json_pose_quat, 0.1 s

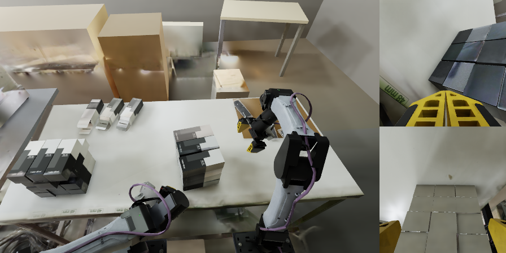R 354 -221 179, -1 42 -91, -99 -15 -5, 93. L 177 104 122, 75 -13 -65, 55 -42 72, 0. Camera -95 42 810, 65 -4 -76, -7 -100 -1
{"right": {"position": [0.354, -0.221, 0.179], "rotation": [0.158, -0.744, 0.634, 0.142], "gripper": 0.093}, "left": {"position": [0.177, 0.104, 0.122], "rotation": [0.271, 0.780, 0.466, 0.318], "gripper": 0.000}}

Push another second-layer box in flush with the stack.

{"right": {"rotation": [0.157, -0.743, 0.634, 0.143], "gripper": 0.094}, "left": {"position": [0.182, 0.095, 0.127], "rotation": [0.297, 0.737, 0.442, 0.416]}}
